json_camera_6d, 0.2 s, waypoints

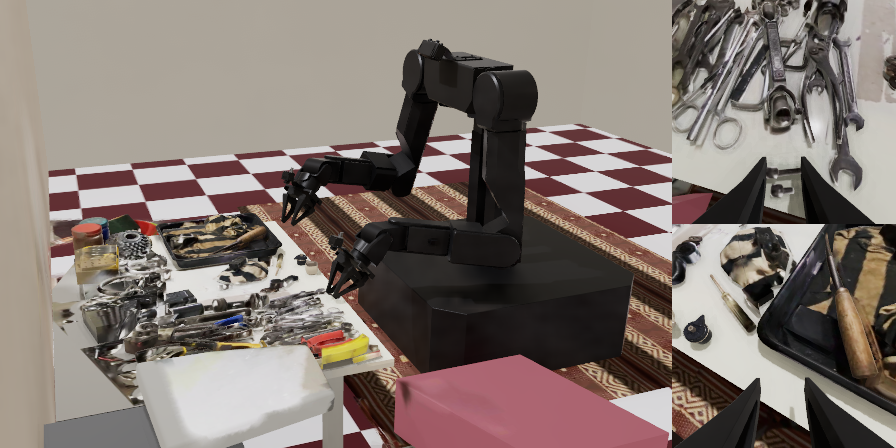R -130 -11 2140, -45 85 -28, -77 -21 60, 34. L -6 162 1838, -62 77 -17, -56 -28 78, 26. Camera 803, 0 -94 -34
{"right": {"position": [-0.130, -0.011, 2.140], "rotation": [-0.450, -0.482, -0.752, -0.771, -0.215, 0.599], "gripper": 0.034}, "left": {"position": [-0.006, 0.162, 1.838], "rotation": [-0.551, -0.575, -0.605, -0.563, -0.280, 0.778], "gripper": 0.026}}

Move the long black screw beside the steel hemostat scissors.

{"right": {"position": [-0.130, -0.011, 2.140], "rotation": [-0.450, -0.482, -0.752, -0.771, -0.215, 0.599], "gripper": 0.034}, "left": {"position": [-0.008, 0.157, 1.836], "rotation": [-0.545, -0.584, -0.601, -0.559, -0.282, 0.780], "gripper": 0.020}}
